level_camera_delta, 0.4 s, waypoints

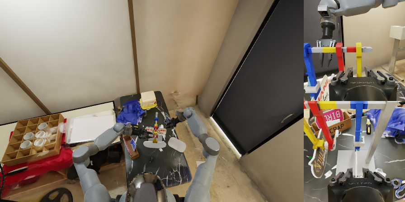R 159 1168 700, -57 82 4, 7 0 100, 26. L 13 1101 567, 96 26 -6, -7 0 -100, 31. Camera 1398, 1 75 66, 100 -1 0

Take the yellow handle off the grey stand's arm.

R500500500500500500499 L522507497500500500501
